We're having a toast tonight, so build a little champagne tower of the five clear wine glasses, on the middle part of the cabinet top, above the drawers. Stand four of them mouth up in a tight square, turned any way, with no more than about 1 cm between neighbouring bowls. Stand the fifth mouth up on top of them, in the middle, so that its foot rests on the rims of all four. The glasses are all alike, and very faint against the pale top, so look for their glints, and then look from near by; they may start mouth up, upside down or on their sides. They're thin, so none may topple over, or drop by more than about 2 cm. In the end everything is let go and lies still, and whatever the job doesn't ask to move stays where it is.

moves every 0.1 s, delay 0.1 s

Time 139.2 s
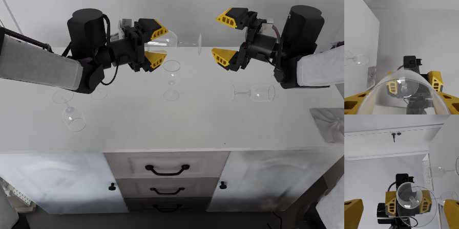C551 R532586379413509548499598480079 L498594383586517549512401512057

R525504500489505492500 L472484495516508520500
R524500503491505491500 L474476497520510520500
R525500506492507491500 L475473499522511520500
R527503508491508490500 L475474500522511520500
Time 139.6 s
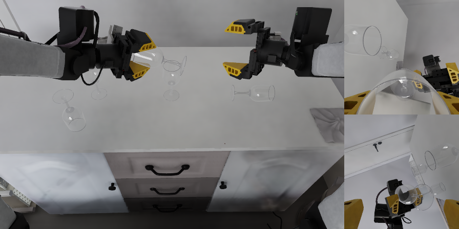C551 R539592379416526548503590457079 L489600380583537542536407511057

R528507509489509489500 L474477501522511520500
R528508510489508489500 L476480500521511521500
R528512511488508488500 L477482499521510521500
R529519511485508488500 L482485498521509522500
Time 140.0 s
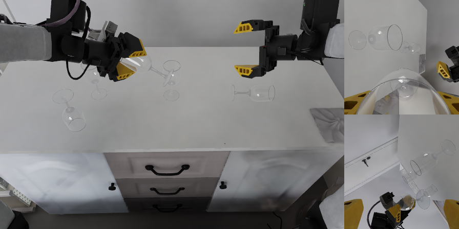C551 R546593381423543548507580440079 L483603377577553536557418500057

R529526511483509489500 L485487497520509522500
R530527511483509489500 L493491500518508522500
R530526510482509489500 L500493503517508523500
R530526510481509489505 L509496504516508523500
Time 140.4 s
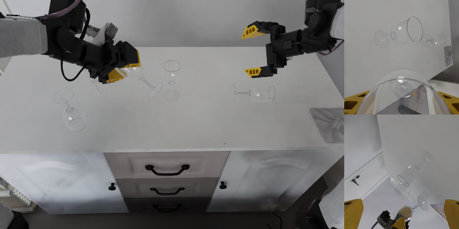C551 R554600384433562541508561421080 L481608374564568536576437484057

R531526510481509489505 L513499505514507523500
R531527509481509489500 L512503506512506523500
R531528508480509489500 L510508507511505524500
R531528508480509489500 L510513507509504524500
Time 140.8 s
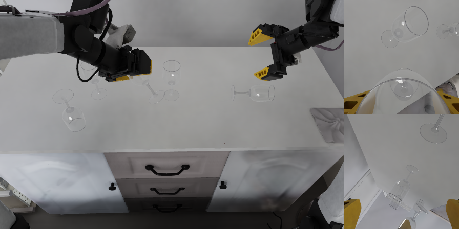C551 R561606386441575531507543410083 L487611373552577538585456472057

R532528507479510489500 L509515507508504525500
R532528506479511489500 L509514508509504524500
R532528506478511489500 L509512509509504524500
R531529505479511490500 L508512510509503522500
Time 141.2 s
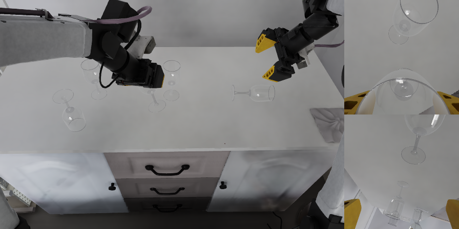C551 R568612389451585517503521402083 L492620372534585540591481464057

R529529505481510491500 L507511511508502518500
R524525503485508492500 L503507511506500513500
R517524501489506494500 L501504514505499508500
R512522499492504496500 L502501515505499504500
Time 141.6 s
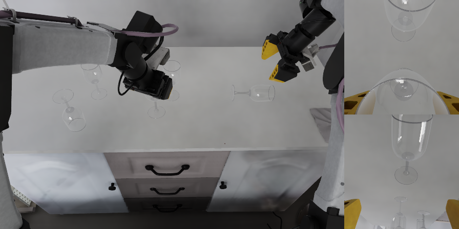C551 R574619392458591507497506400083 L494627372521588542592497460057

R508521497493503498500 L503500514504499502500
R507521496493502499500 L504500512503499500500
R506520496493502499500 L505499512
R506520496493502499500 L506499512503499499500
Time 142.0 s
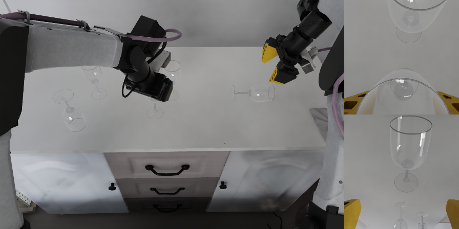C551 R575621392459591505496503400083 L494630374519588543592499460057

R507520496494502499500 L506499512
R506518496494502499500 L505497511
R506515496495502499500 L505494509
R506513496495502499500 L505492509503500499500
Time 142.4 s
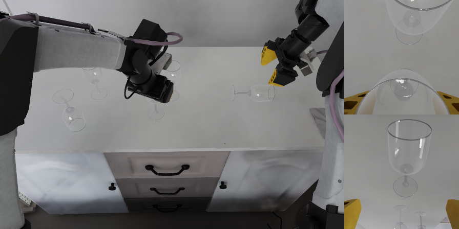C551 R575624392459591503496502400083 L494632375519589543592500461057

R505512495495502499500 L505491509503500499500
R505512495495502499500 L504491508503500499500
R505512495495502499500 L504492508
R504511496496502500500 L503493506
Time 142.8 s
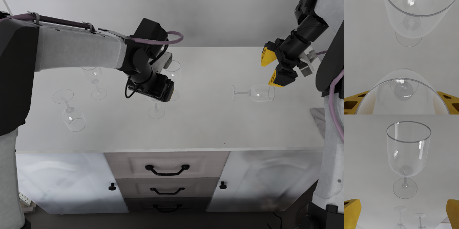C551 R576626392460592501495499400083 L495630376519588544592500461057

R504507498 L502496504
R502502499 L501499501
hold
hold
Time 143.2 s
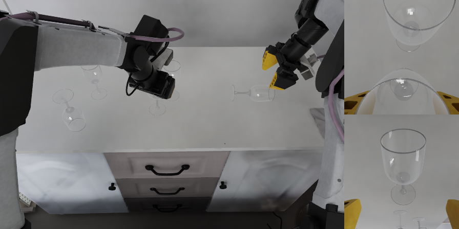C551 R577627391460592500494497400083 L495629377519587545592500461057

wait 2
R496511500 L502504502
R493521499 L504507504502500500500
R493532496499500500495 L505508506
R494529494499500500495 L503506504
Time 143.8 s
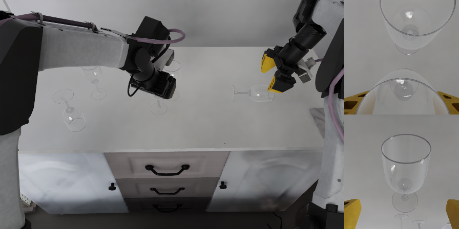C551 R577634391460592500493497400081 L497631378520586547592500460057

R496518496 L501504502
R496512497500500500493 L502500504
R496511498501500500495 L502498504
R496512498 L502499503
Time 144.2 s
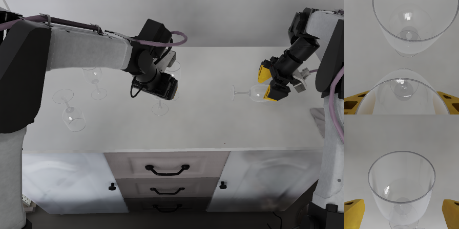C551 R577640391460592501492498400073 L498632380520586547592501460057

R496511496 L501500502
R496509497 L501500502
R496509497
R495507496 L501501502
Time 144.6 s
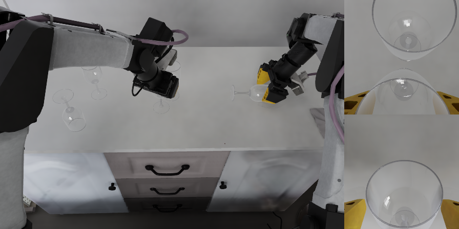C551 R577643391460592501492498400073 L498632381520586547592500460057

R495505496 L502502503
R496505496 L501504502
R496504496 L500505500
R496504496 L500504499
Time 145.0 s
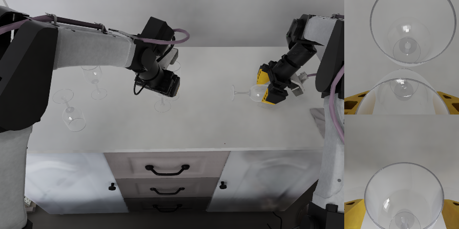C551 R577643391460592501492498400073 L499632382520586547592500460057

R496504496 L500502499
R496501497
R497499500
R497497501
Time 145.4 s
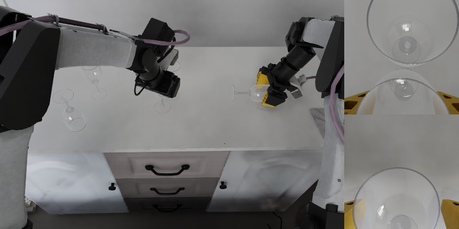C551 R576645390460592500492496400073 L499633382520586547592501460057

R497497501
R498497501
R498497501
R499496501
